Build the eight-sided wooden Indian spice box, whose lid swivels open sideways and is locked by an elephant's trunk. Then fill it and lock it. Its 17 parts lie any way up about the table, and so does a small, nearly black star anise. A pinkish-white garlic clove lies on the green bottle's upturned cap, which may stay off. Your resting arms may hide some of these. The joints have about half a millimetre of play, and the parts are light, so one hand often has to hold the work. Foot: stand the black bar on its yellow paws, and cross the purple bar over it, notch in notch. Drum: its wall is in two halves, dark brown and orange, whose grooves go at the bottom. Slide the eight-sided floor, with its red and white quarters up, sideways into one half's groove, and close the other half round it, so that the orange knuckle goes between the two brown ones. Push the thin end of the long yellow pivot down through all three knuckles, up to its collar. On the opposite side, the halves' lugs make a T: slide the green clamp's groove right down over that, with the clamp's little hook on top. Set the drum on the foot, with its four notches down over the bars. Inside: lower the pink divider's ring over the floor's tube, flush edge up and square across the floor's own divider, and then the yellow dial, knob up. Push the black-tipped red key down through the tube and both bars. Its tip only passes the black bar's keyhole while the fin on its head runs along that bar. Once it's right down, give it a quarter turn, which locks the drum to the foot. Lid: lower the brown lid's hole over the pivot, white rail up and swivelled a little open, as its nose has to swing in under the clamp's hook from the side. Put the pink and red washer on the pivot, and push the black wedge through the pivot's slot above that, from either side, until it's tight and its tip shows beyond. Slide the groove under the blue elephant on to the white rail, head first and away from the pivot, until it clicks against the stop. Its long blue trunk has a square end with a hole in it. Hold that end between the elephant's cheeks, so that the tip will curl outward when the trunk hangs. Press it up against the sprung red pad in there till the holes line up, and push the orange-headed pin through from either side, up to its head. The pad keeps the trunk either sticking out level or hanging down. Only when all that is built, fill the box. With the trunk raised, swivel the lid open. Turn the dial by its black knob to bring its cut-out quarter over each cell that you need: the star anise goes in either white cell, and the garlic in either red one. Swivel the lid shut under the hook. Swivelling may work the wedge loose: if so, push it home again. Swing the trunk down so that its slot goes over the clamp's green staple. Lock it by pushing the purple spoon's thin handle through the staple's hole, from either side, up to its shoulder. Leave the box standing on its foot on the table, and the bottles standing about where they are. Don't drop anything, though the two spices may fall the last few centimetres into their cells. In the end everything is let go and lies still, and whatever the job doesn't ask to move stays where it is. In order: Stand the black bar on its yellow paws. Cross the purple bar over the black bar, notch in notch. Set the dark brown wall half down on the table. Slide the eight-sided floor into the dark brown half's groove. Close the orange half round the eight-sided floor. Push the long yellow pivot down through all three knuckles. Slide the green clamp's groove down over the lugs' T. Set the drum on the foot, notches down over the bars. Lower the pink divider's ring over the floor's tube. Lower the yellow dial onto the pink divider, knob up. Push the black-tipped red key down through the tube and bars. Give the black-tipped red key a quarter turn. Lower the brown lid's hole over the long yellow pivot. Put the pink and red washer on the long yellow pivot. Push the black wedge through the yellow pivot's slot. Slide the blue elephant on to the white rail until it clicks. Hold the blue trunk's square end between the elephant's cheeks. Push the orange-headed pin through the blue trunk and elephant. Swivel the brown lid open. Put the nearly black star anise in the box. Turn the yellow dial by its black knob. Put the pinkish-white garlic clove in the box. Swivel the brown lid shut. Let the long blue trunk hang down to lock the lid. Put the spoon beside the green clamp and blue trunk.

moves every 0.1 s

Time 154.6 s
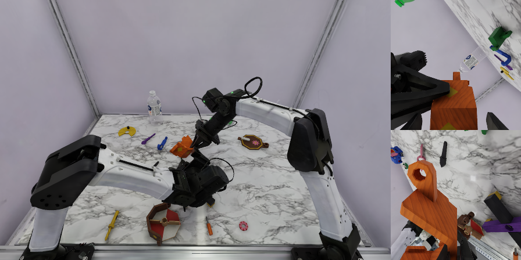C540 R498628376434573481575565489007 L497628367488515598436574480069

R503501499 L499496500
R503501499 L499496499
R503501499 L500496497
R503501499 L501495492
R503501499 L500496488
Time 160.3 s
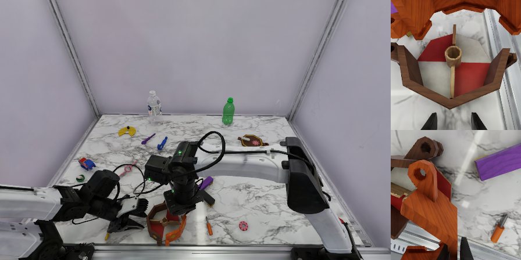C540 R492648324495600498591506541007 L459661321575566500500500400037

R503525510503503494494
R504526509502503494494
R505527509502503493494
R507527508502503493494
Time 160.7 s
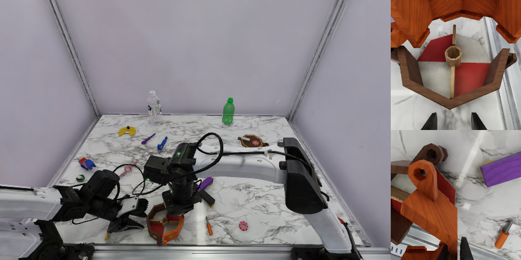C540 R490649324493600499591507541007 L459661321575566500500500400037

R509526507502503492494
R510524507502503492494
R510524507502503492494
R510524507502503492494
R510524507502503492494
R510523507502503492494
R510523507501503492494
R510523507501503492494
R510523507501503492494
R510522506501503492494
R510522506501502492494
R510522507501502492494
R510522507501502492494
R510522507501502492494
R510522507501502492494
R510522507501502492494
R500500500500500500494 L500500500
hold
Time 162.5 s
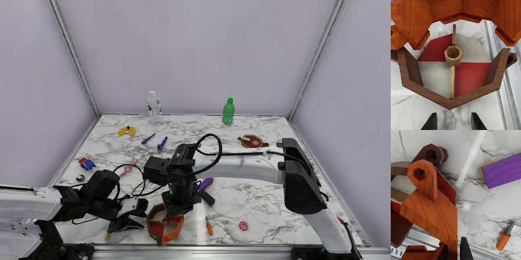C540 R490650324493600499591507541007 L459661321575566500500501400037

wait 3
R503499502500501499494
R506497502500502497494
R509496504500504496494
R512496505500505495494
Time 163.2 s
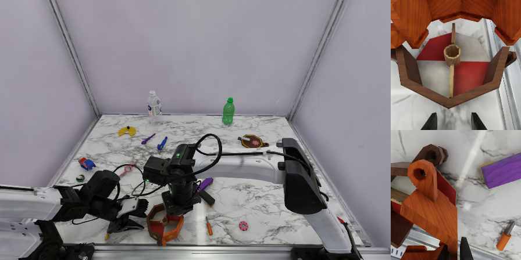C540 R490650324493600499591507540006 L459661321574567500500500400037

R514495507500506494494
R518495508500507492494
R517499508500507492494
R516502507500506493494
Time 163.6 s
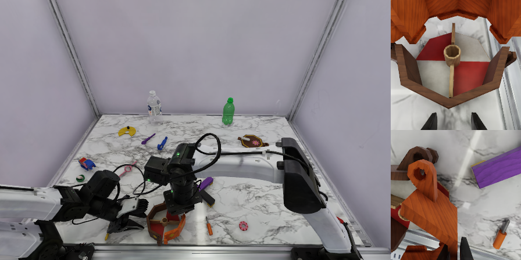C540 R492651326497600500593503536007 L459661321574567500500500400037

R511505504500504495494
R506504501500502498494
R505506501
R505509500
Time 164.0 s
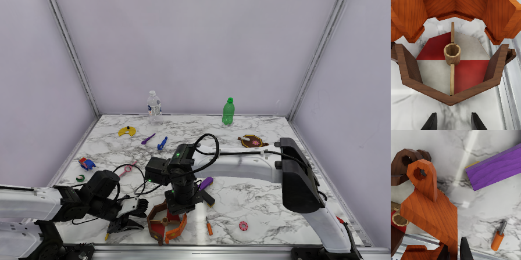C540 R492651326497600500594502535007 L459661321574567500500500400037

R504510500
R505513500500501497494
R505516500499501496494
R505517501499501496494
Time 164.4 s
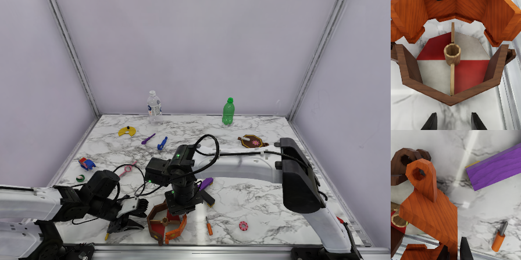C540 R492652326497600500594502535007 L459661321574567500500500400037

R505516501499501496494
R505515501499501496494
R505515501499501496494
R505515501499501496494
R505515501499501496494
R505515501499501496494
R505515501499501496494
R505515501499501496494
R505515501499501496494
R505515501499501496494
R505515501499501496494
R505515501499501496494
R505515501499501496494
R506517502498500496494 L503500501
R507520503497499496494 L505501501
R507520503497498496494 L505501501
R507521504496497495494 L507501503
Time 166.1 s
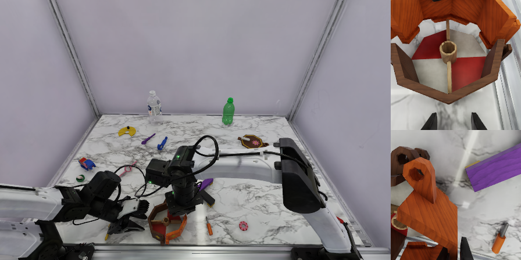C540 R493653326497600500594502535007 L460662320574567499499499400037

R507522504495497495494 L508500505
R507521504495497495494 L510501505
R507520503495498496494 L510501506
R506519503496499496494 L509500506
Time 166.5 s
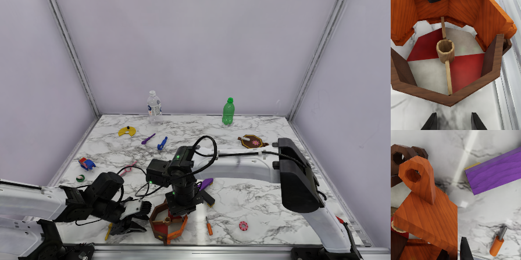C540 R493654326498600500593502538007 L461663320573568498499498400037

R506518503496500496494 L507498506502499498500
R505517502496500496494 L505497506502499498500
R505517502496500496494 L504497505
R505517502496500496494 L503498505
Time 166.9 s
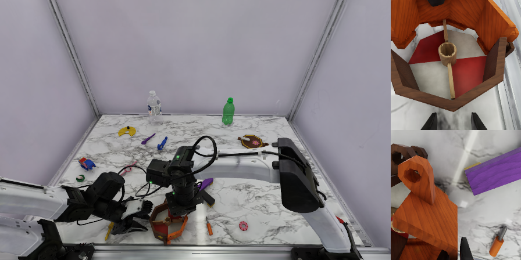C540 R493654326498600499593502538007 L462663321574567499499499400037

R505517502496500496494 L503498504
R505517503496500496494 L502498504
R505517502496500496494 L502499503
R505517502496500496494 L501499502
